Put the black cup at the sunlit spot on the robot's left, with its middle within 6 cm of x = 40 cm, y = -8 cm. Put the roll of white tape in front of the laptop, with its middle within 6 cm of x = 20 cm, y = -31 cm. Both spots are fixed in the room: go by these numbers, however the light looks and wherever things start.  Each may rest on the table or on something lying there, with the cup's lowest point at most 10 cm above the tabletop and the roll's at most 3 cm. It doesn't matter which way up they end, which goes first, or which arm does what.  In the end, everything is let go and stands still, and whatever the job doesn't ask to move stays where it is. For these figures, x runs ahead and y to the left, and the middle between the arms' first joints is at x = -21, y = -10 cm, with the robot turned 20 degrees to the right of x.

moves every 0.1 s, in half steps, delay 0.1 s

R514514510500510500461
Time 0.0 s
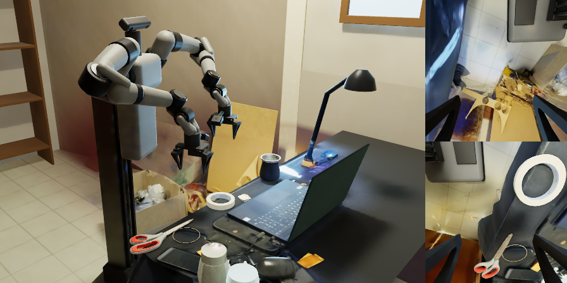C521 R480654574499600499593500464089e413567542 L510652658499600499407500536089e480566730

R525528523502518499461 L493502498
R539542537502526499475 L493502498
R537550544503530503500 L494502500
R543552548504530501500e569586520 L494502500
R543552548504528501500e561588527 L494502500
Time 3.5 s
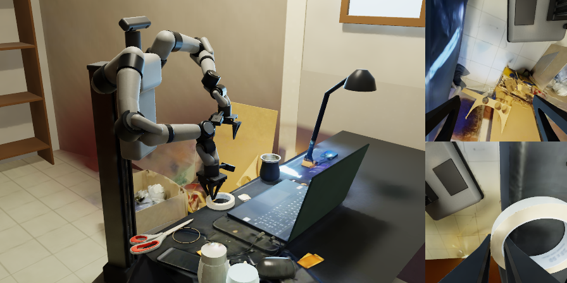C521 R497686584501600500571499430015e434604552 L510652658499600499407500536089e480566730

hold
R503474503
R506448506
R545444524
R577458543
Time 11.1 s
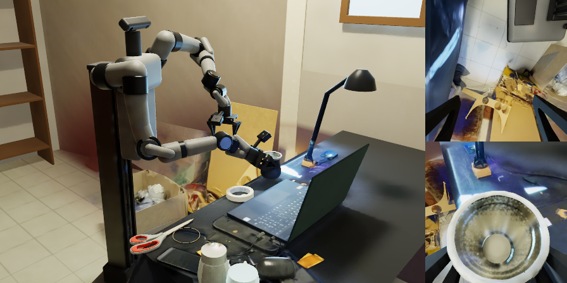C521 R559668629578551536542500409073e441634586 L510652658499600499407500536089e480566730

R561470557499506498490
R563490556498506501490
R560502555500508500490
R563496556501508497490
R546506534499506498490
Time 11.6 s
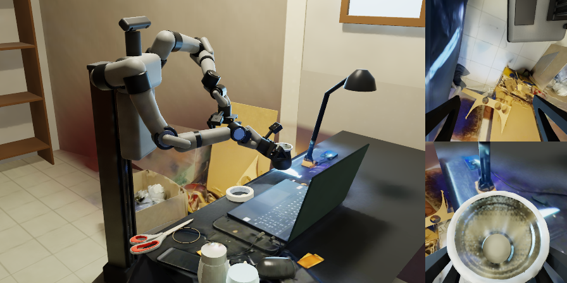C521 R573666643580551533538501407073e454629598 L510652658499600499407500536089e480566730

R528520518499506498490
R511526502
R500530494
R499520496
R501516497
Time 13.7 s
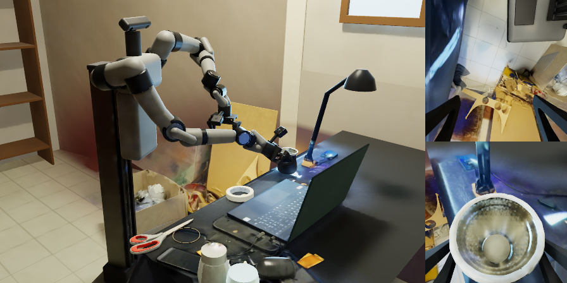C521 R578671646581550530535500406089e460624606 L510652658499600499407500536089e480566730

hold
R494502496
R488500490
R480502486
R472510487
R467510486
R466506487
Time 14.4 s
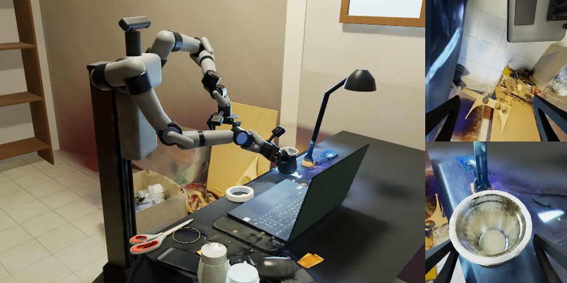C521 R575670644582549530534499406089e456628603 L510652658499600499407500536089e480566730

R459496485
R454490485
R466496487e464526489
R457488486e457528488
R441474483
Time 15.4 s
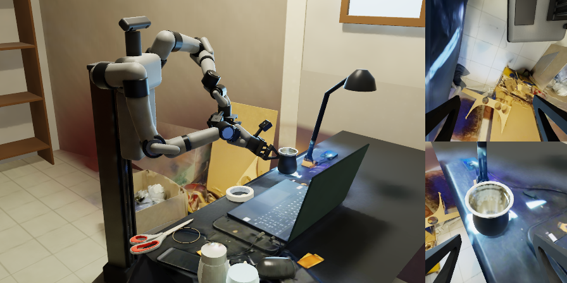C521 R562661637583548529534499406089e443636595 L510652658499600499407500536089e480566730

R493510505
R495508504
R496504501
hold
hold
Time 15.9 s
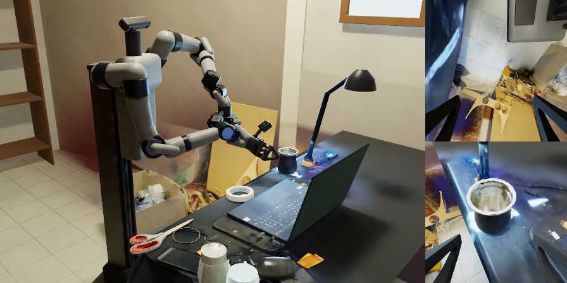C521 R561662638582549530534500406089e443636595 L510652658499600499407500536089e480566730

hold
hold
hold
hold
hold
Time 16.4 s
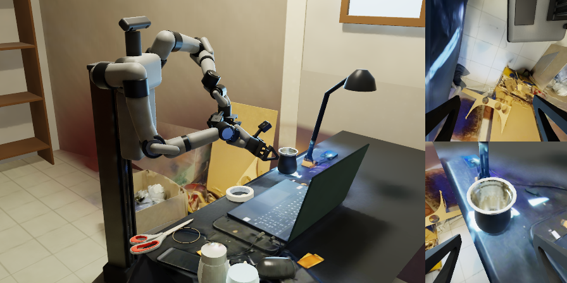C521 R561663638582550530534500406089e443636594 L510652658499600499407500536089e480566730

hold
hold
hold
hold
hold
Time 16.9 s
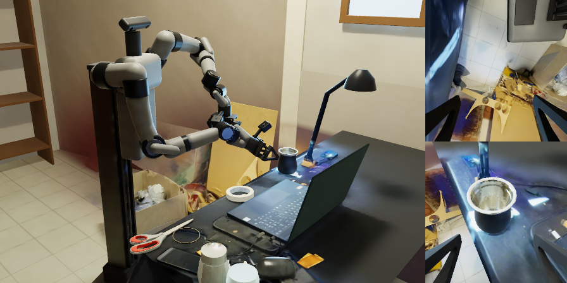C521 R561663638582550530534500406089e443636594 L510652658499600499407500536089e480566730

hold
hold
hold
hold
hold
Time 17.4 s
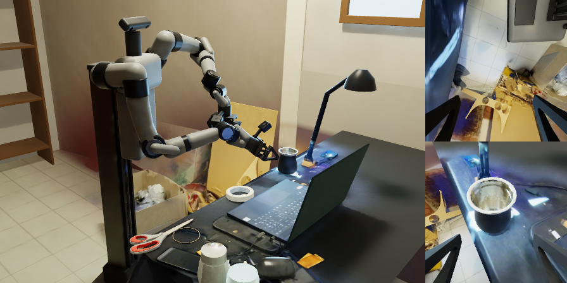C521 R561663638582550530534500406089e443636594 L510652658499600499407500536089e480566730

done
